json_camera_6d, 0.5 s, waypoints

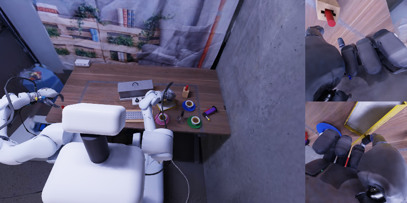R 118 -32 1282, 1 44 90, -95 30 -13, 19, tips -47 -150 237, -44 -176 237, -19 -135 144, 4 -133 147, 21 -137 140. L -679 15 1157, -8 56 82, 17 -81 57, 39, tips -83 142 217, -83 191 217, -35 142 114, -14 142 109, 7 145 107. Camera 1100, 0 -60 -80
{"right": {"position": [0.118, -0.032, 1.282], "rotation": [0.325, 0.849, -0.416, -0.946, 0.296, -0.135], "gripper": 0.019, "thumb": [-0.047, -0.150, 0.237], "index": [-0.044, -0.176, 0.237], "middle": [-0.019, -0.135, 0.144], "ring": [0.004, -0.133, 0.147], "little": [0.021, -0.137, 0.140]}, "left": {"position": [-0.679, 0.015, 1.157], "rotation": [-0.982, -0.188, 0.033, 0.173, -0.806, 0.567], "gripper": 0.039, "thumb": [-0.083, 0.142, 0.217], "index": [-0.083, 0.191, 0.217], "middle": [-0.035, 0.142, 0.114], "ring": [-0.014, 0.142, 0.109], "little": [0.007, 0.145, 0.107]}}

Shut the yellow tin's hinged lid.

{"right": {"position": [0.133, 0.034, 1.299], "rotation": [0.322, 0.848, -0.420, -0.947, 0.291, -0.138], "gripper": 0.012, "thumb": [-0.047, -0.150, 0.237], "index": [-0.044, -0.176, 0.237], "middle": [-0.019, -0.135, 0.144], "ring": [0.004, -0.133, 0.147], "little": [0.021, -0.137, 0.140]}, "left": {"position": [-0.679, 0.015, 1.157], "rotation": [-0.982, -0.188, 0.035, 0.174, -0.806, 0.566], "gripper": 0.040, "thumb": [-0.083, 0.143, 0.217], "index": [-0.083, 0.190, 0.217], "middle": [-0.035, 0.142, 0.113], "ring": [-0.014, 0.141, 0.109], "little": [0.007, 0.145, 0.107]}}
